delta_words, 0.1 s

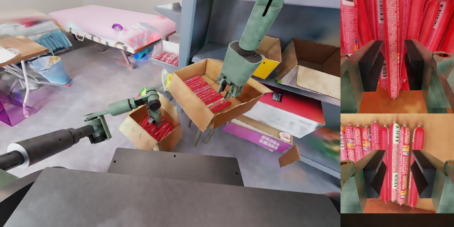R 227 328 367, 14 96 23, 48 14 -87, 27. L -105 721 463, -3 100 7, -79 -7 61, 22. Base. Head 5 52. Camera 876, 0 79 62, 100 0 0

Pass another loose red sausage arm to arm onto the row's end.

R up 39 away 10 tipnear 7 cw 2 tipright 2 open 34 L right 1 down 13 tipaway 0 open 3 B500500500 E499499
